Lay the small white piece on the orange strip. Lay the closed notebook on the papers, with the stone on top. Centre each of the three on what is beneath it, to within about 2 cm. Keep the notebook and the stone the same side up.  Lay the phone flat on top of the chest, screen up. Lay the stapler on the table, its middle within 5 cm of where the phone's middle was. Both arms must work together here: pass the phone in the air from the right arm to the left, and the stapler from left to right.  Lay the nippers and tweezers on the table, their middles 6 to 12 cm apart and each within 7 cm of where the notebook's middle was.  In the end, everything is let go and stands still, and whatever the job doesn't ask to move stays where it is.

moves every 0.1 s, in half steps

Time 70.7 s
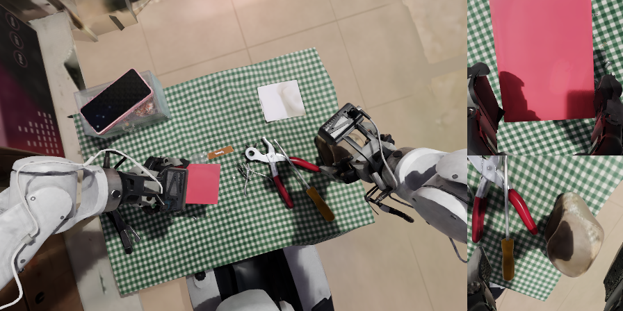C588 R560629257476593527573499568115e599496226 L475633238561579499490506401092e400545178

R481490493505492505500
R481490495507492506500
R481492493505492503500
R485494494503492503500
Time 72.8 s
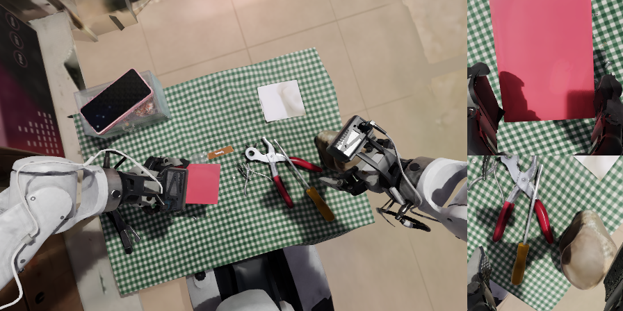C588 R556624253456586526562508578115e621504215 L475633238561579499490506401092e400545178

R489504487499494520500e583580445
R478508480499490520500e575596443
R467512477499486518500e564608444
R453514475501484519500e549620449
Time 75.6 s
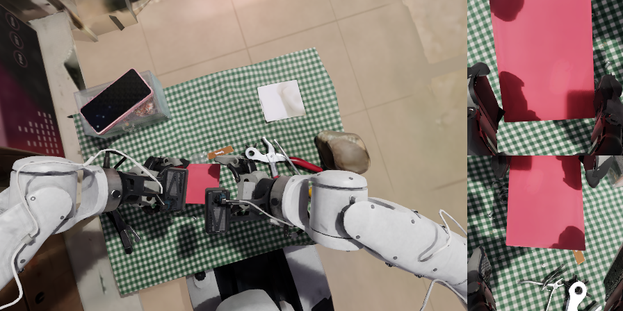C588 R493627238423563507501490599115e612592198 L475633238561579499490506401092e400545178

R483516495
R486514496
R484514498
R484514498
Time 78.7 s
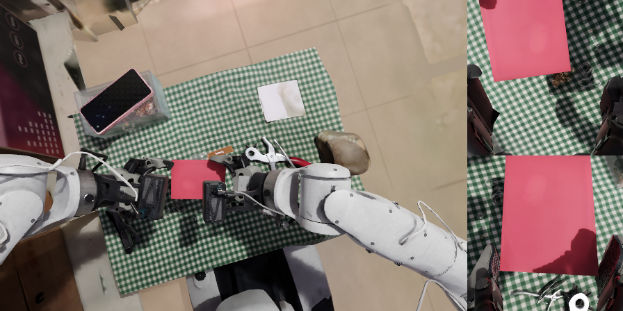C588 R491634240421562506500490600098e609594198 L468627236561579495484506401103e397540175

R562516549 L455494482503518505490
R562516549 L460500477503522505491
R564516550 L465504476501522504494
R562516549501504498490 L467504477501522504489e505466512
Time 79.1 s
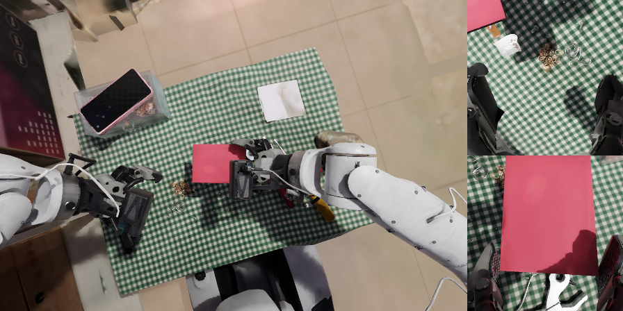C588 R504637250422562507501490600098e615588199 L460627231557581486467507406092e396536175

R561516551 L465504476503522503490e509458515
R562516549 L460504477505524505493
R563516552 L460508477502524507489
R561514553501504498490 L465512476503524505490
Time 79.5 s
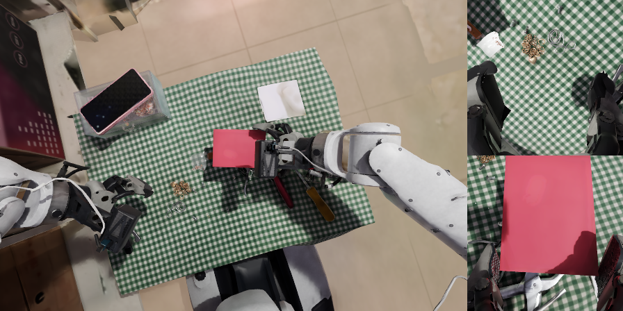C588 R515640259422562507502491600098e619585200 L453628225552583479451508413078e398530177

R561516553 L465514476503522503493
R559518552 L461520475501522504492e512476516
R558520554501504498490 L459524477503522505493e515478521
R558520556e506478524 L455526476502524507500
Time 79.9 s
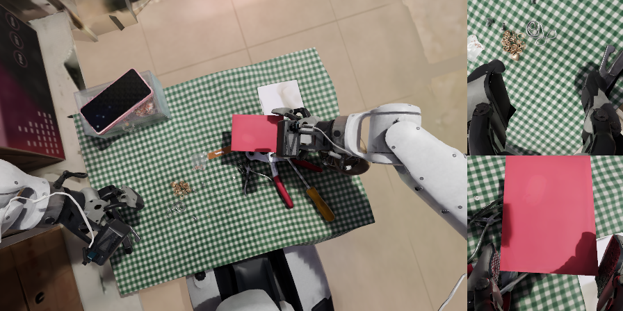C588 R526643269422562508504491600098e620582202 L445632220546584472437509423068e399527179

R553522557e503478530 L455532474503524505495
R555528558 L459536477503524505495
R550530554502502499490 L458540472501522504500
R546532555 L458546472501522504495
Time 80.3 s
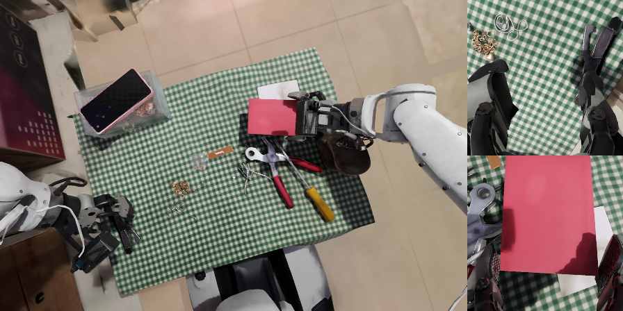C588 R536649279422562509504490599098e618580207 L437639215538586467425508435063e401528181

R544534555e478492538 L454552471501524504500
R541532556500504500490e474486545 L456552472501524502500
R528520536 L474532481499512502500
R512526526 L477528484499510502495
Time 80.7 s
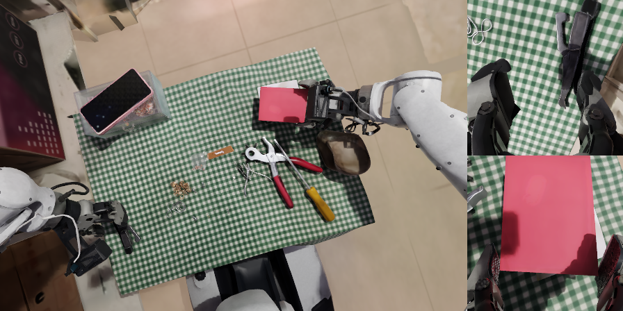C588 R543654288422562511506490599098e614579213 L430647211532587464416508446059e402532182

R502532523 L475530485501514502495
R504534524 L472534480499514502500
R505526522e472492530 L477528484499512502500
R504520518e478488529 L481522487501510502500
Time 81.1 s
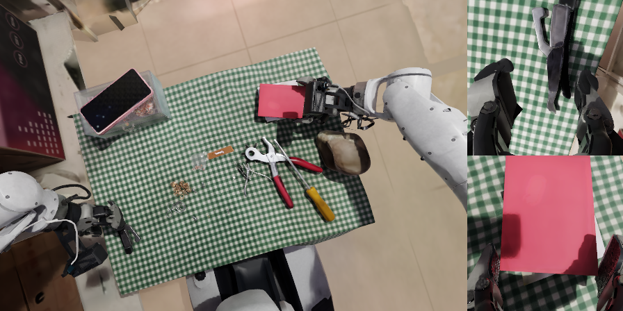C588 R543660291422562511506491599098e608580218 L425653208527588462412507454055e402535183

R505518514 L486518490501508502500
R501512511 L489512493
R500512506 L495508497
R501512502 L499504498
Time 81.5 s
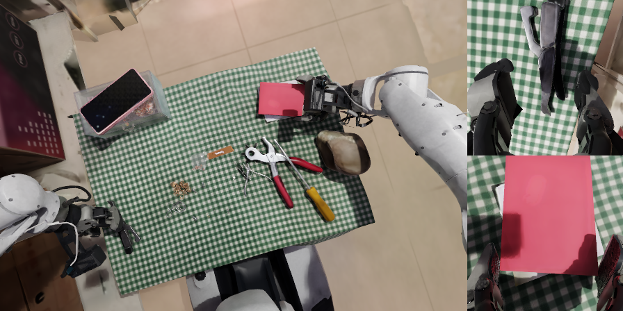C588 R544662293422562511506490599098e604580221 L423654207526589461411507456055e403536183

R502516501
R502512501
R499508502e495490511
R499508502e495490513
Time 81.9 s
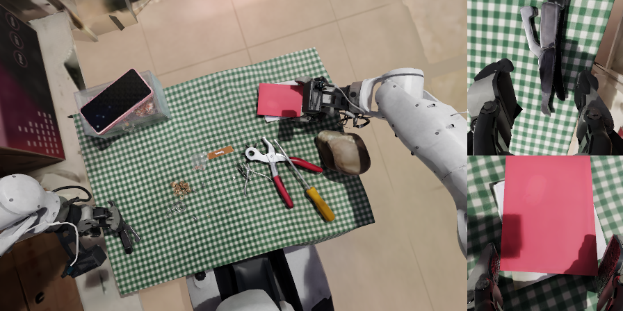C588 R543664293422562511506491599098e603580222 L423654207526589461411507456055e403536183

R504508501
R504504501
hold
hold
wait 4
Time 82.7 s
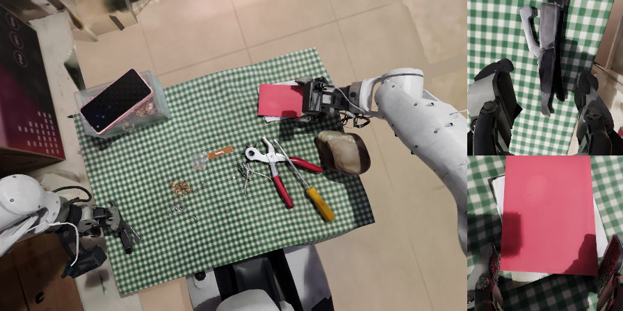C588 R544665293422562511506490599098e602579222 L423655207526589461411507456055e403536183

R500500500500500500514
R500500500500500500511
R500500500500500500509
hold
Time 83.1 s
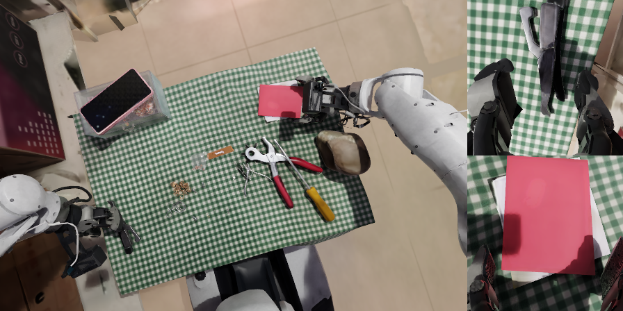C588 R544665293422562511506490599108e603579222 L423655207526589461411507456055e403536183

hold
hold
R502466499497504497500
R505434497495510495500
R511428490494518492500
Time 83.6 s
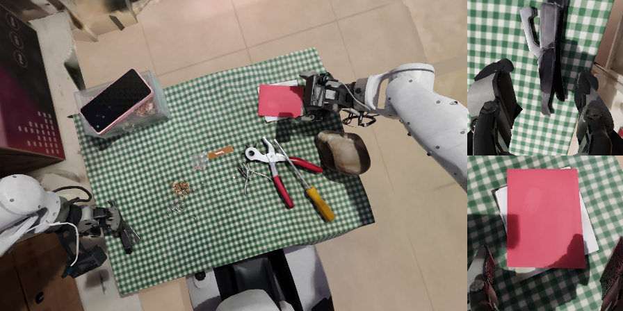C588 R544659293424564512510492599108e609576220 L423655207526589461411507456055e403536183

R516448479488526489500
R517460473485528486500
R517462473485528486500e552458476
R517464473487528486500e545458479
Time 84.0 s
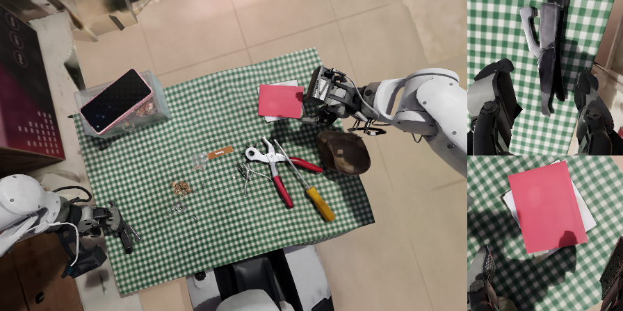C588 R548649290436573522533500594108e622569213 L423655207526589461411507456055e403536183

R522470471488528484500
R526474465486528484500
R529478462486528484500
R533484459487528486500
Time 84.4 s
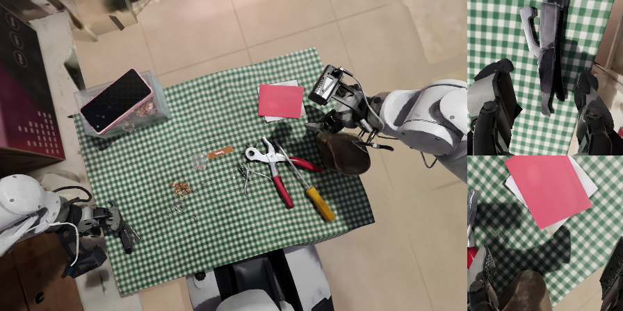C588 R554643284450582528553504585108e629562209 L423655207526589461411507456055e403536183

R536488456487528486500
R542494451486530484505
R542496449485530486505
R543498447485528486506
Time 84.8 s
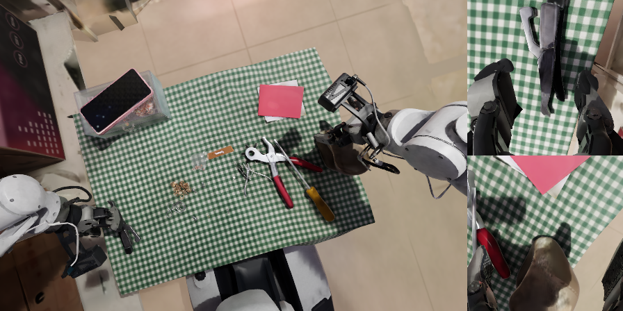C588 R561642276463588529569506572112e633557205 L423655207526589461411507456055e403536183

R544498450486528484500
R539496454487526486505
R531496461488522489500
R527498468490518491500
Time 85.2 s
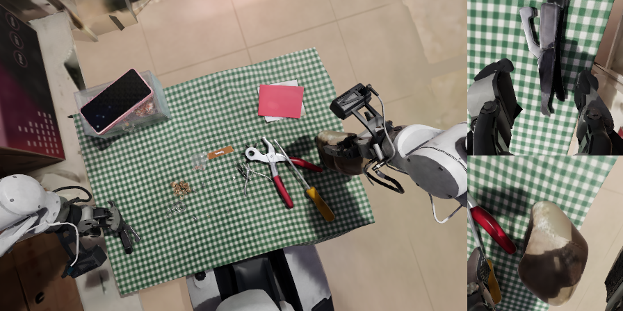C588 R569641266479594526583504555118e636552203 L423655207526589461411507456055e403536183

R515500481495510495500
R514500485497508495500
R515500483495508495500
R515500483495508495500
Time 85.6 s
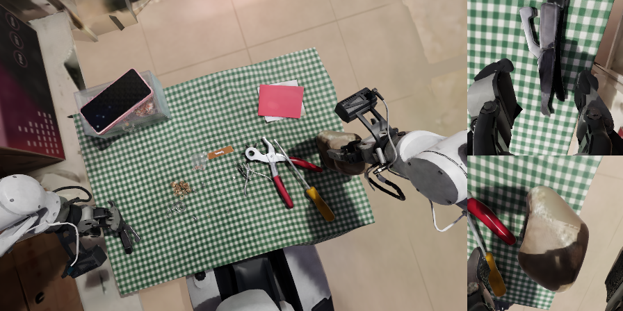C588 R572641263484596524587502549118e637550202 L423655207526589461410507456055e403536183

R512500487495508497500
R512500487495508497500
R512500487497506495500
R510500486497506495500
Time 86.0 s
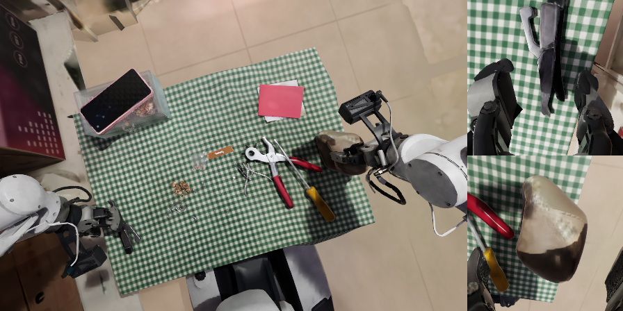C588 R574641261487597523590501544118e637550201 L423655207526589461410507456055e403536183

R509502488497506497500
R506502493
R503502497
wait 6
R500524508487500495500
